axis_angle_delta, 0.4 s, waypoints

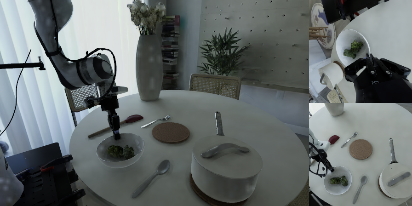R 400 38 73, -7 -46 -88, 13 87 -47, 9. Camera 173 -576 487, 52 76 -39, 82 -57 -1

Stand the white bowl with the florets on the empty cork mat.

position: 15.4 3.2 1.4; rotation: 0.51 0.85 -0.12 0.5; gripper: 0.0
